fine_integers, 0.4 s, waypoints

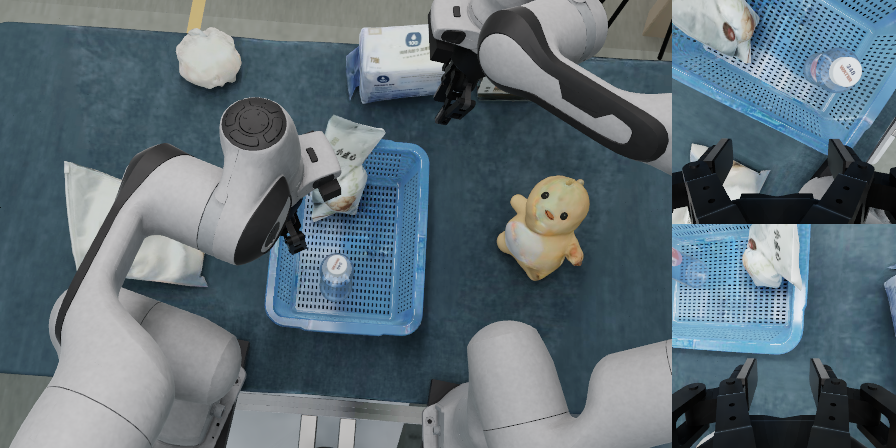R 472 -86 244, -28 21 -94, 96 16 -24, 40. L 223 122 269, -2 -3 -100, -81 -58 3, 70. Camera -67 -15 1288, 28 5 -96, 20 -98 0
47190,-8585,24418,-18317,-21025,337,3960,22337,12178,26921,27637,-14188,-1,7002

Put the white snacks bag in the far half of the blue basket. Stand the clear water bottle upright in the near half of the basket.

46223,-12385,26347,-17843,-20761,179,4023,23995,18142,28493,28049,-14263,23,6971
